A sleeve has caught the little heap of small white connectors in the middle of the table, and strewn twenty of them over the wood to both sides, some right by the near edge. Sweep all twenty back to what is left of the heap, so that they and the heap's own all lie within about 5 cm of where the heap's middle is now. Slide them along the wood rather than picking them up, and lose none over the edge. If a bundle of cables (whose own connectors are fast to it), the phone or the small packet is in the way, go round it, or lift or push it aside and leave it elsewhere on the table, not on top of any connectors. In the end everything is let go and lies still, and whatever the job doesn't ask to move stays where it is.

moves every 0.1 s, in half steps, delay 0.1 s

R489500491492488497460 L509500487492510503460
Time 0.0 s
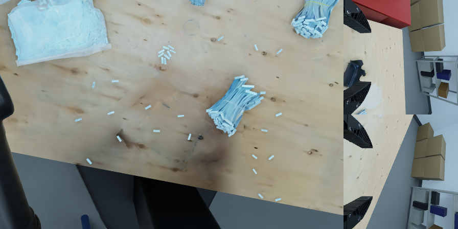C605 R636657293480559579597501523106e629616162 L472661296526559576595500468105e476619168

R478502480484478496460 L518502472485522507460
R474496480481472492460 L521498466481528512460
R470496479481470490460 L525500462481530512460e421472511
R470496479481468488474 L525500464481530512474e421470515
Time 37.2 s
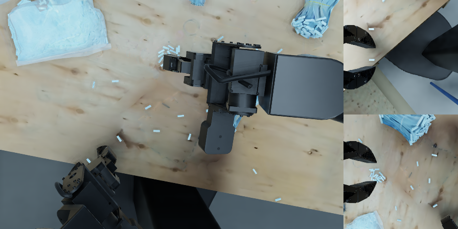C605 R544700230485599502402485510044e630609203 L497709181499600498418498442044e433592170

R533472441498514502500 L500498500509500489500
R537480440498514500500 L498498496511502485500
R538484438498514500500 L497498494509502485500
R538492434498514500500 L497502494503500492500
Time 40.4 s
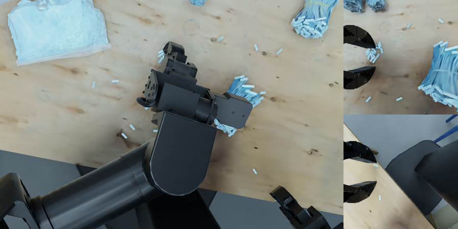C605 R600705153494599509445489583044e663587146 L536709231506599516466517408044e469617177

R503514488500514500500 L500486500
R501512490500508500500 L499480494
R501508494 L499482490
R499506494 L501484490
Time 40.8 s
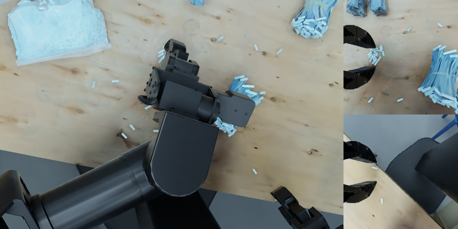C605 R601708152495599510452489587044e662587144 L535706231506599516466517408044e468617178

R499506494 L499486492
R497506494 L499486492
R497504494 L499490494
R497508494 L502496496
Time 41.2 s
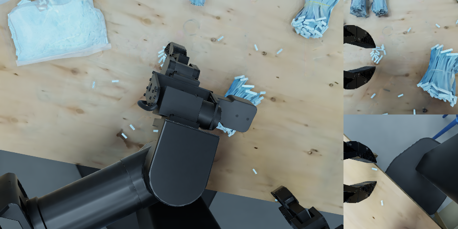C605 R601708152495599510452489587044e662588144 L535703230506599516466517408044e467616177

R499512492
R499508494
R498504496
R496502496
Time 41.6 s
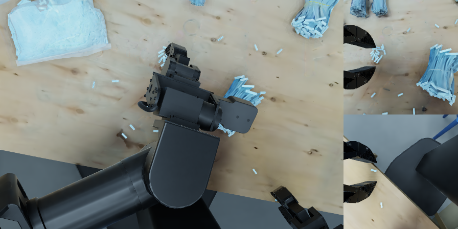C605 R602710151495599510452489587044e661588144 L535703230506599516466517408044e467616177

R496502496
R496500496
R496500496
R496500498
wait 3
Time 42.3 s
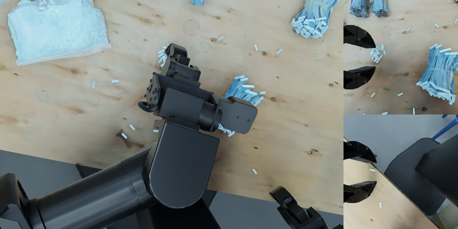C605 R601710151495599510452489587044e661588144 L535703230506599516465517408044e466616177

hold
R493500507500498500500 L486500495498512500500
R485500513500496500500 L469502491498526500500
R477500532500490500500 L447502491500530500500
R472500547500484500500 L439500490500530500500
R467500559502482500500 L433500488500530502500
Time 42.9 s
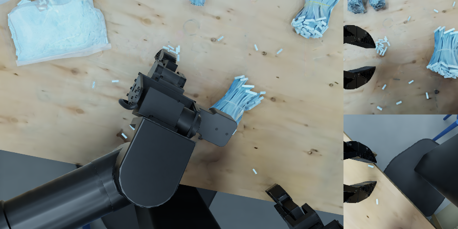C605 R598710154495600508447490584044e660590145 L528703227508599513450515415044e456611178

R463500560502480502500 L435500488500530500500
R459500556502480502500 L441500489500530500500
R459498556502480500500 L445500493500530502500
R455498552502480502500 L455500494500530502500
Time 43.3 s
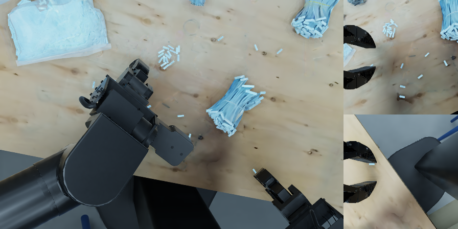C605 R592710163494600508437490577044e659594150 L516704223510599510434514426044e444603179

R455500552502480502500 L459500494498530500500
R452500547502480500500 L467500495498530500500
R448500545502482500500 L470502499500530502500
R448500541502484502500 L476504498500530502500
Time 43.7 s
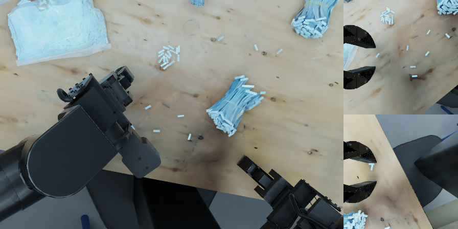C605 R581710172492600506425490565044e655600156 L507704221511599506418513444044e436595183

R450500541502488502500 L476504500500530502500
R449500539500492500500 L480506502500530502500
R445498539 L482508502500530502500
R448498541502502500500 L488508501500530500500
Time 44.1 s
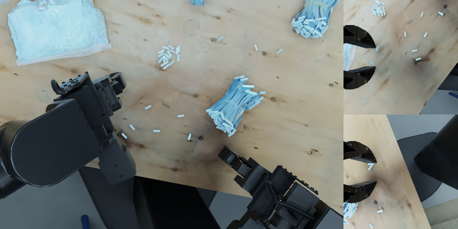C605 R571710179492600505420490559044e649606160 L503705220511599503407511464044e434592186

R450500543502506500500 L488508503500528502500
R452500545502514500500 L488510503500516502500
R452500547502522500500 L492512503
R456500548502528500500 L496512500
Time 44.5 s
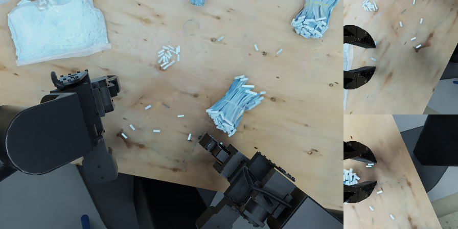C605 R560710186492599506424490564044e640612162 L500707220510599502403510478044e434591188

R458500550500532500500 L498512500
R464500549500534500500 L500512500
R469500551500536500500 L502510500
R475500553500536500500 L502506500
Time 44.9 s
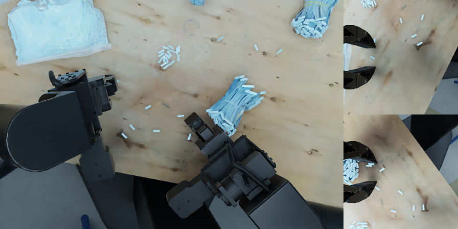C605 R552710196494599509441489580044e628616162 L500709220510599502403510478044e434592188

R477500556500534500500e446514499 L502504500
R481500558500524500500 L502504500
R483500560500516500500 L504504500
R486498564504506502500 L504504500
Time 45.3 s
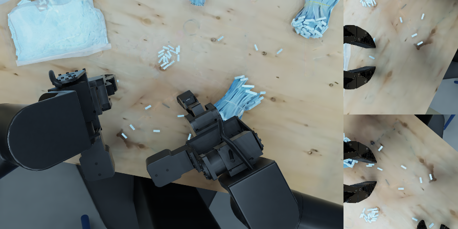C605 R547710207496599509457490590044e618619163 L500710220510599502403510478044e435592188

R482496566506500503500 L502504500
R480498562506488503500 L502504500
R476496565508478503500 L502504500
R476496565506472501500 L502504500
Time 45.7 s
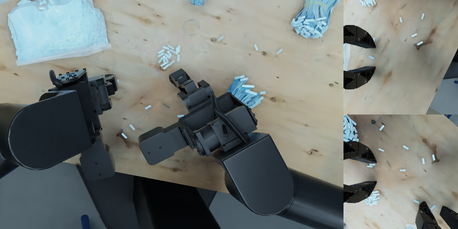C605 R543710218493599512454486588044e615620170 L500710220510599502403510479044e435592189

R471496559504470500500 L502504500
R471496553502474500500 L502504500
R472498545502480500500e490494561 L502504500
R486498527502490500500e496494543 L502504500
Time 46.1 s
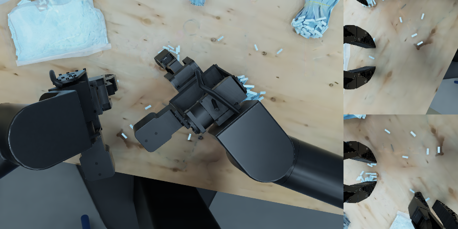C605 R537710228490599511438485577044e614619180 L500710220510599502403510479044e435592189

R490496523 L502504500
R490500517500496500500 L502504500
R491492513 L502504500
R501484506 L502504500
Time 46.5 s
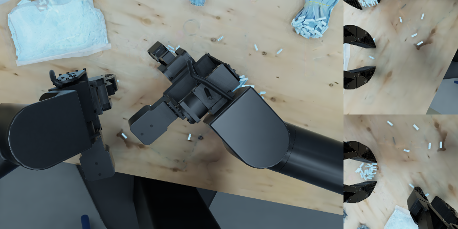C605 R534710231489599511435484574044e613619185 L500710220510599502403510479044e435592189

R504480500 L502504500
R508482497 L502504500
R506484497 L502504500
R506486495e513496509 L502504500
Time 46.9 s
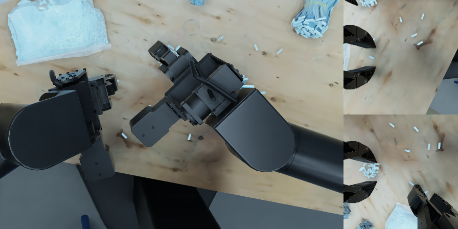C605 R535706231489599512434484574044e614619186 L500710220510599502403510479044e435592189

R506486495e513496511 L502504500
R508486499 L502504500
R504490502 L502504500
R504494504 L502504500
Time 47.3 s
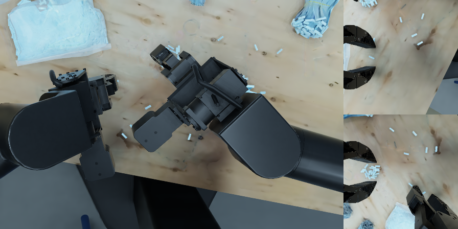C605 R535704230489599511434484574044e616618187 L500710220510599502403510479044e435592189

R504498504 L502504500
R504498504 L502504500
R504498504 L502504500
R502498504 L502504500
R502500504 L502504500
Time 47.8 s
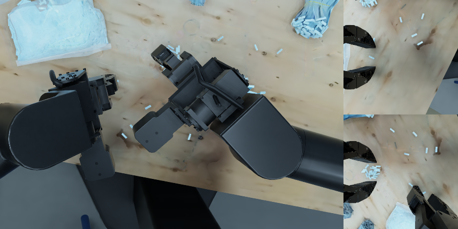C605 R535703230489599511434484574044e616618187 L500710220510599502403510479044e435592189

L502504500
L502504500
L502504500
L502504500
L502504500
L502504500
L502504500
R514494501500496498500 L502500500
R530488501500490498500 L502496500
R549480504500486500500 L504496500
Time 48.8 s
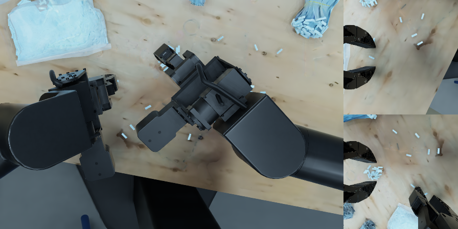C605 R538703230489599511433485573044e619617187 L500710220510599502403510479044e435592189

R561476504500484500500 L508498501
R565472508500486500500 L516500503
R563470508500486500500 L524500504
R565472508500486500500 L539500508502496498500
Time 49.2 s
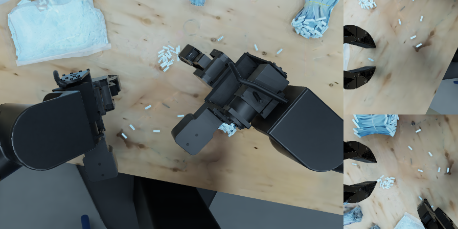C605 R548699230489599509426485566044e630614189 L501710220510599501403510479044e435593189

R567476508500486498500 L549500512
R567484508502486498500 L559500513500492498500
R567490508502486500500 L560500517500488500500
R571496505500486500500 L560500523502486496500
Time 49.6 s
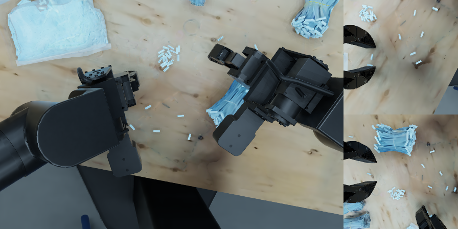C605 R562695231489599508420486558044e643608189 L510710221511599502404511476044e440598189

R571498509500486498500 L558500523501484492500
R569508508500486498500 L553500525501484492500
R565518508502486500500 L555498525503486494500
R563526506500486498500 L555498527502488498500
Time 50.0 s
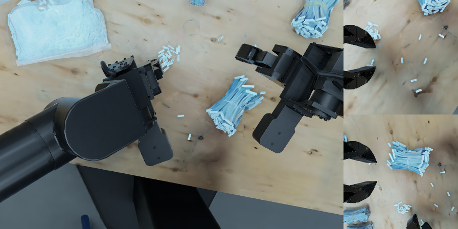C605 R577696232488599506414486548044e654599190 L523709227515599505408516465044e447604190

R555528505500486496500 L555500525500492498500
R545526504500486498500 L549500528
R540524500500486498500 L541498526
R534520503500486498500 L532498521
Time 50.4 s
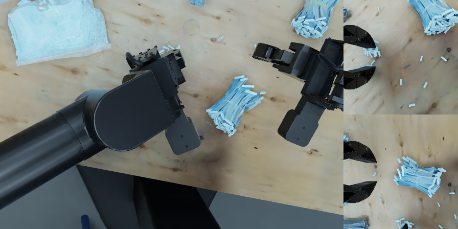C605 R587701233488599505409487539044e659595190 L533709231515599506410517461044e454608192

R528516501500486498500 L524500516500498500500
R524514502500486498500 L509494507
R522514502500486498500 L500486502
R516512503500488498500 L492472499
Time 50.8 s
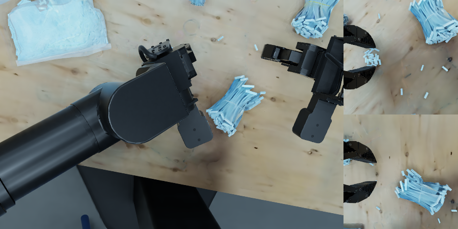C605 R592704233489599504405488530044e660593192 L537708233515599506410516460044e457610193

R512510501500488498500 L490468497
R508508499498490500500 L492472497
R506506501498490500500 L498486500
R506506501500488498500 L500496502
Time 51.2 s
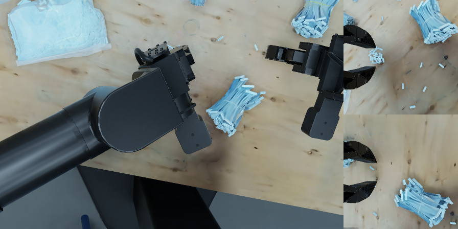C605 R596706233489599502403489523044e660592194 L535703232515599506410516460044e454608192

R504510502500492500500
R502512500
R502512500
R500512498
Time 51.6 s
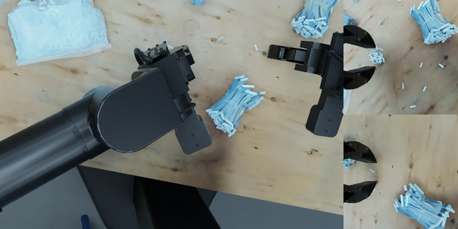C605 R597707233489599502402489519044e659592195 L535703232515599506410516460044e454608192

R498512498
R498510496
R496508496
R496506496
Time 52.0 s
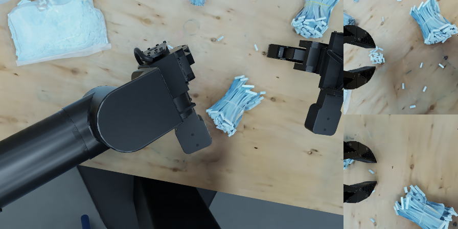C605 R598709234490599502402489519044e658593195 L535703232515599506410516460044e454608192

R496504496
R496504496
R496506496
R496506496
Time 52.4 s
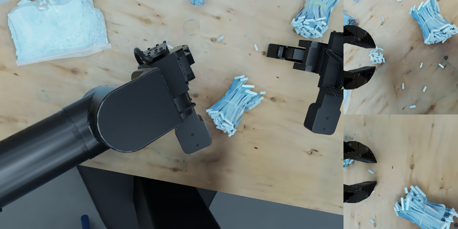C605 R598710234490599502402489519044e658593195 L535703232515599506410516460044e454608192

R495504494
R495504494
R495504494
R495504494
R495504494
R495504494
R495504494
R495504494
R495504494
R495504494
R495504494
R495504494
R495504494
R495500494 L493500485500496500500
R495496494 L485500471500490502500
R494498497 L477502450498488502500
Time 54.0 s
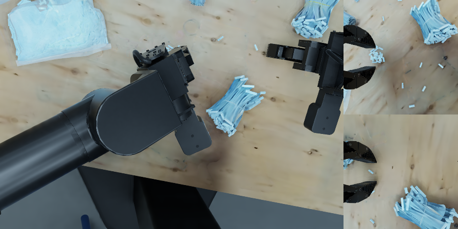C605 R597710234489599502402489519044e658593195 L534703231515599507411516458044e453608191

R494500499 L472502436498490500500
R486500505500504500500 L465504431498490500500
R477500512500506500500 L467502431498490502500
R459500512 L469502431498490502500
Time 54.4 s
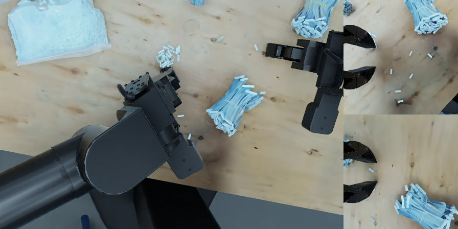C605 R596710235490599502403490520044e657594196 L528703220513599508414515450044e448606182

R447502509500504500500 L471502430498488500500
R435500510500500500500 L472502436498488500500
R432500508500494502500 L477502442498490500500
R433500510500492502500 L479502452498490502500
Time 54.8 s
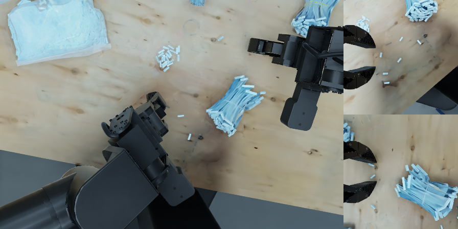C605 R586710237490599502403490521044e651598198 L522704208512599508419514443044e444603174

R437500512500492500500 L480500458498490502500
R435500514500488500500 L485500463498490500500
R435500514500486500500 L487502469498490500500
R437498512500478500500 L490502475498488500500
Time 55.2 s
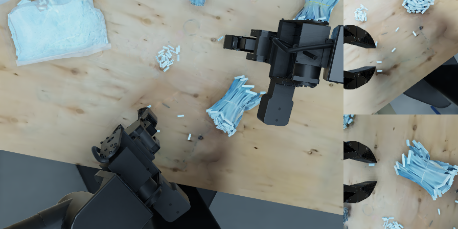C605 R573710239490599502402490515044e643602203 L518704200510599508423513437044e442601169

R436498508500472500500 L490502479500488502500
R436500506500470500500 L490504483500488502500
R434500502500468502500 L494506482498490500500
R436498498501472506500 L495506486498490500500
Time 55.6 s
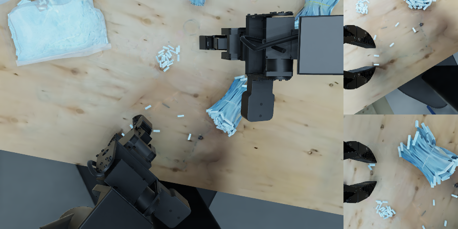C605 R561710240489599499401489496044e632603210 L516705196509599508428512431044e442601165

R437496496499476510500 L495508490500488502500
R439498490499480506500 L497510490500492500500
R439498488500484502500 L497510490
R442498483500488502500 L493512495
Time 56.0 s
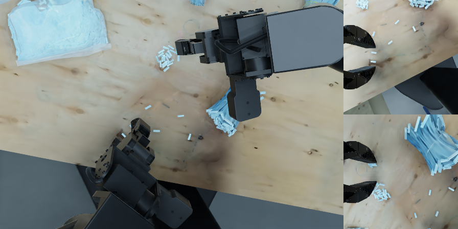C605 R548710239485599497403485480044e624603215 L516707194508599508432512427044e443601163

R452500484500492502500 L493512495
R467502487 L496512496
R473502490 L500510498
R487494493 L502506500
